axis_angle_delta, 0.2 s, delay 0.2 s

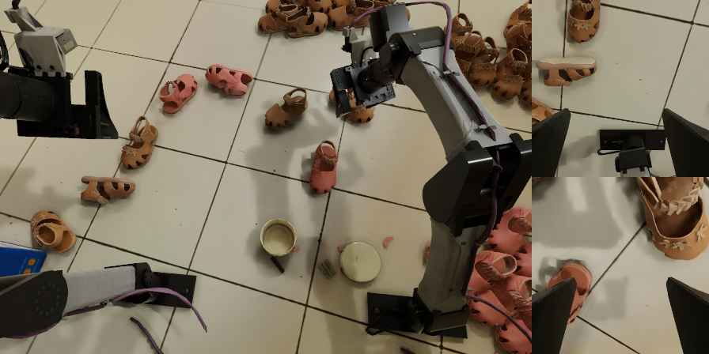R 477 -156 109, 30 27 -92, 43 -89 -12, 86. L 268 356 303, 45 -1 -89, 1 -100 1, 87. Camera 57 0 707, 34 8 -94, 9 -99 -5

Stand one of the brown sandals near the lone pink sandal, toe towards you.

right position: 3.5 -1.0 0.0; rotation: 0.24 -0.54 0.80 16.6; gripper: 8.7
left position: 0.0 0.0 0.0; rotation: 0.04 -1.00 0.03 0.1
